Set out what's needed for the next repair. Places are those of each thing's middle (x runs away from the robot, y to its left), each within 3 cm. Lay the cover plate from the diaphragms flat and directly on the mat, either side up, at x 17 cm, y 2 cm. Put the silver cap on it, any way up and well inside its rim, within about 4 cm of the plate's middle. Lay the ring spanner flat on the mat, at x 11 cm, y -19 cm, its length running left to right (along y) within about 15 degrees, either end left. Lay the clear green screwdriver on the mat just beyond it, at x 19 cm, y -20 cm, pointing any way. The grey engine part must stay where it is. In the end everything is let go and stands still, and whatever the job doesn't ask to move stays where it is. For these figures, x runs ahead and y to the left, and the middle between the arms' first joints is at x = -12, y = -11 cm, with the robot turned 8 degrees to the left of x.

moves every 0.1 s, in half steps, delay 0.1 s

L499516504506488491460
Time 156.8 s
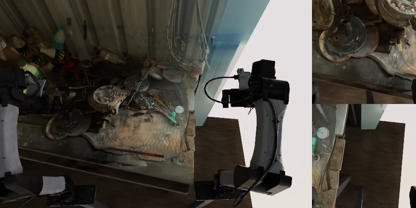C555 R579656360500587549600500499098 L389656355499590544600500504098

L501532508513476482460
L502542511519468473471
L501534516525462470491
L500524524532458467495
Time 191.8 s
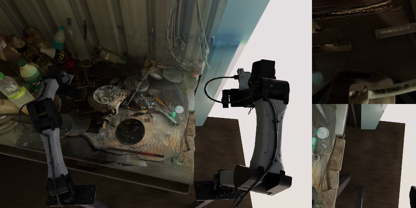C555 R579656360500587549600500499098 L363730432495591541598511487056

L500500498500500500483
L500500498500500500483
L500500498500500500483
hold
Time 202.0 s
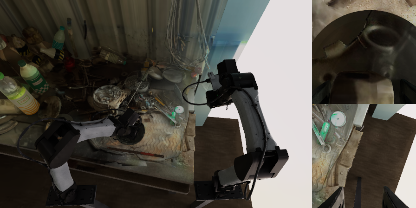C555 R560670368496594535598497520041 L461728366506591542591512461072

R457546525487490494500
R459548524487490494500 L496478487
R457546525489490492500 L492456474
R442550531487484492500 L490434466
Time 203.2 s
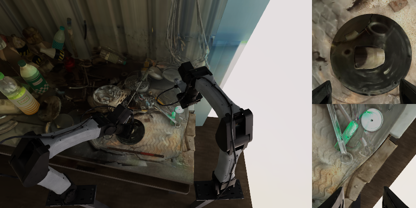C555 R535692380497599514590497544041 L456708359511589544592508462072

R455540517487484492500 L443478480491500503500
R455544513485482491500 L443482476489502502500
R456544511483482491500 L442486474487504504500
R444548519481478491500 L429478474487504504500
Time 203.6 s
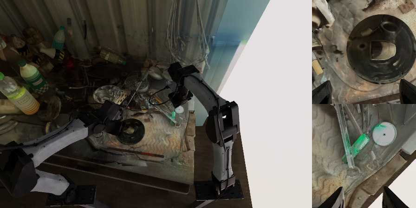C555 R527699386498600510586497551041 L447701358512589544593505464072

R456544509483482491500 L445484476489504504500
R464552500481482491500 L447478475489506502500
R473552493481484491500 L446478474488506500500
R469552501485484491500 L441470478490504500500
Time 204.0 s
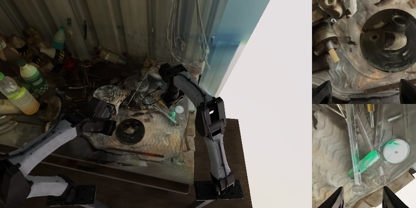C555 R519706390500600504582497558041 L438696356513590542594503466072

R476548496485486493500 L456472482492504501500
R488548488487490494500 L480482486494508501500
R496542487491494494500 L495496491494508501500
R500540488492496497500 L497502495494506501500
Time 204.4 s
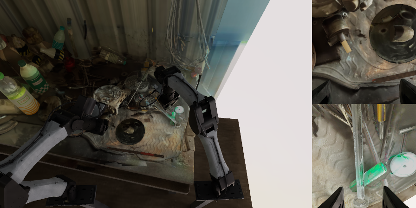C555 R515712392502600501579498562041 L431691354513590541594501466072

R500542488492496497500 L498500498496504501500
R498540487492496497500
R498536489494496497500
R498536487492496497500
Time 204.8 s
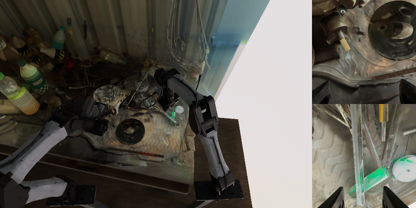C555 R515716392502600501579498562041 L431692353514591539594501465072

R498536487492496497500
R498534487492496497500
R500534486492496497500 L500506502
R501530484490496496500 L500506500
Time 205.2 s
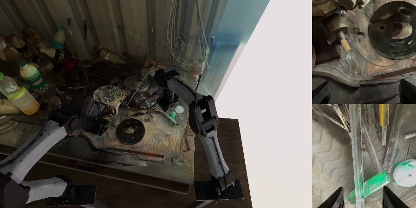C555 R515718392502600501579498562041 L431691353514591539593501464072

R501526484491496494500
R501522484492496497500
R501522484490496496500
R501520484490496496500
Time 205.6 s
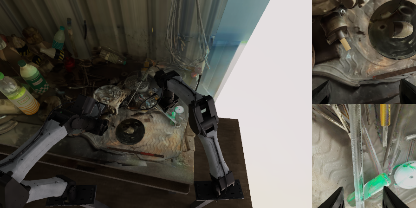C555 R515720392502600501579498562041 L431691353514591539593501464072

R500516486492496497500
R500510486494496497500
R500502490
R501500492
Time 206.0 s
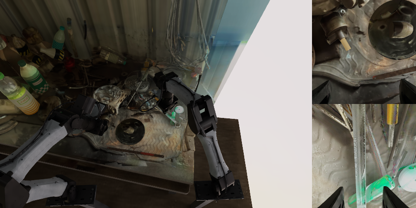C555 R515722391503600499578498563041 L431691353514591539593501464072

R503498496
hold
hold
hold
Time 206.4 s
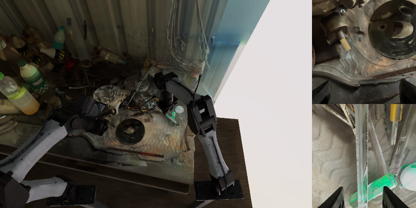C555 R515722390504600498577499564041 L431691353514591539593501464072

hold
L471502505502496500460
L441502510502492500460
L419504512504490499471
L413502511506492499491
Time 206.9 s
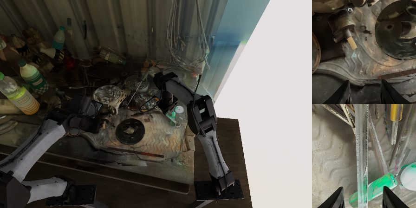C555 R515722390504600498577499564041 L425692355512591539595501469031

L419500509508498499495
L423498511508500499500
L425500512509500497500
L425500514509500497500
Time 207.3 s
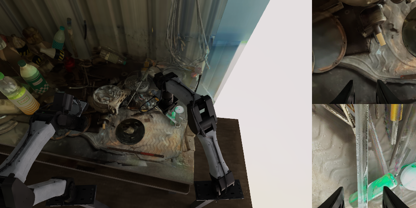C555 R515722390504600498577499564041 L410692357508591541597502477025

L427502514509502497500
L426502516509502497500
L426506516508502499500
L430508518506502499500
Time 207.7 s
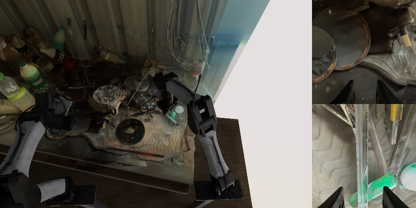C555 R515722390504600498577499564041 L395692358506589545599502483025

L430508520509502497500
L427508526511500498500
L430502529513500498500
L430502533514500500500
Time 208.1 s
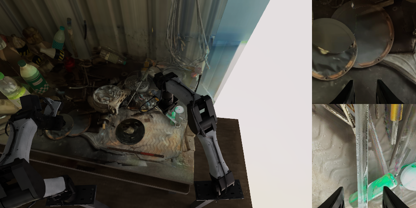C555 R515722390504600498577499564041 L382696359505589545599500489025

L427502536514500500500
L431504535514500500500
L427508534514498500500
L427510534514498500500
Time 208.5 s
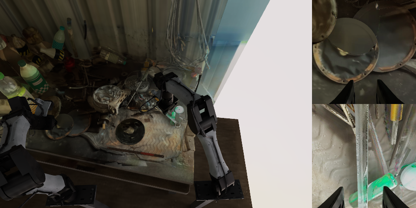C555 R515722390504600498577499564041 L370700362503588547600500494025

L431508535514498502500
L427510536516498503500
L429508535516498503500
L430508533514498502500
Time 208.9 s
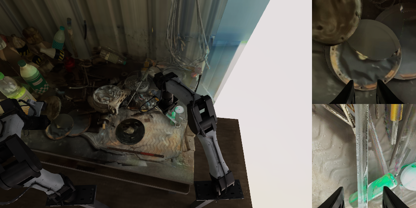C555 R515722390504600498577499564041 L359704365501587549600500499025

L451500528512500502500
L461498528512500502500
L465496525512500502500
L464498522510500500500
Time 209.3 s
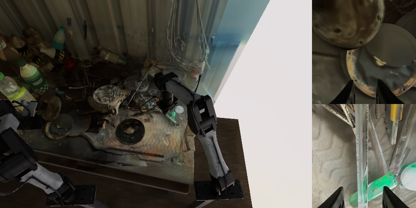C555 R515722390504600498577499564041 L351707367499586551600500502025

L466500519508500499500
L473498518508502499500
L477498516508502499500
L479496517508502501500
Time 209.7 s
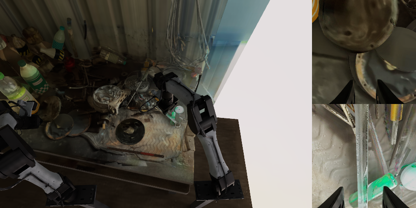C555 R515722390504600498577499564041 L346708369498585552600500504025

L479498515508502501500
L479498515508502501500
L482496513508502499500
L486494512506502499500
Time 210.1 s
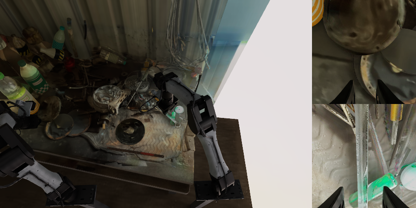C555 R515722390504600498577499564041 L344709370498585553600500504025

L492492513506502499500
L494492511506502501500
L496494510506502499500
L496494510
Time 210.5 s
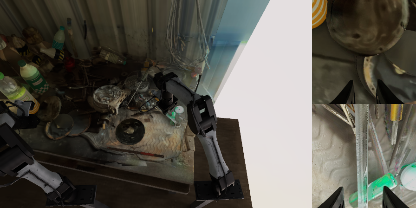C555 R515722390504600498577499564041 L343709370497584554600500505025

L497496508
L497498506
hold
hold
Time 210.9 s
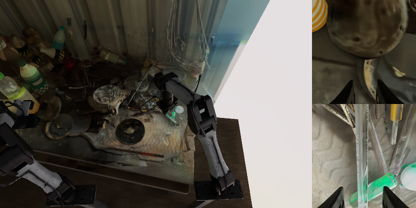C555 R515722390504600498577499564041 L342708371498583555600500504025

hold
hold
hold
L495524507484502501481
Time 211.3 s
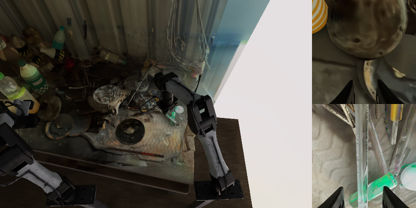C555 R515722390504600498577499564041 L342708371498583556600500504025

L489548514467504501481
L489572518453504500492
L498588510445506499500
L506588499447506499505
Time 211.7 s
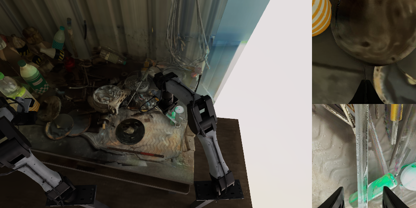C555 R515722390504600498577499564041 L338714376499588547600500503001

L506582491451504500505
L507576483463502502505
L509568481473500502505
L512548480482500501505
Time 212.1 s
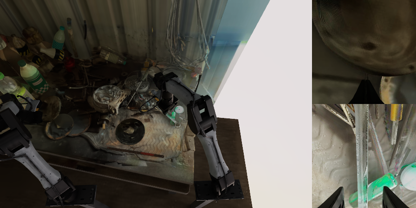C555 R515722390504600498577499564041 L337726378500595530600500500001

L511534494487500502500
L511528504489500502500
L514524513490500500500
L513518516492500501500
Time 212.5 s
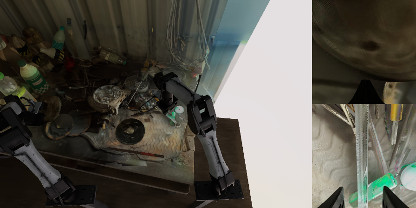C555 R515722390504600498577499564041 L337730379500596527600500500001

L511510516492498501500
L513510506492498501500
L516512503490498498500
L516514501490498498500
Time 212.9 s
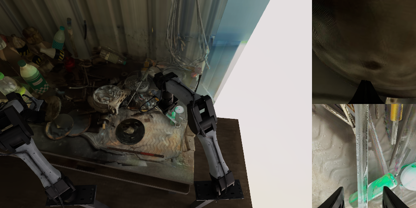C555 R515722390504600498577499564041 L337730383499596528600501499001

L517516505490498498500
L517516505490498498500
L520516501489498496500
L519518495489498496500
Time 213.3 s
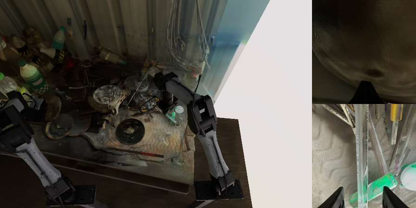C555 R515722390504600498577499564041 L336730385498596528600502499001

L520518491489498496500
L522518488489500496500
L522520488489500496500
L522520488489500496500
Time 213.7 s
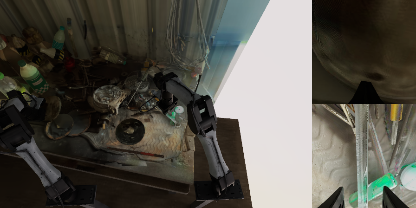C555 R515722390504600498577499564041 L336730385498596528600502500001

L520518487490500496500
L518518489490500496500
L518516491493500495500
L516516491493500495500
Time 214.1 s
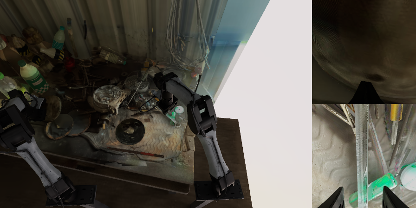C555 R515722390504600498577499564041 L336730385497596527600503500001

L516516491495502495500
L516514491495502493500
L514514490495502493500
L514514490495502493500
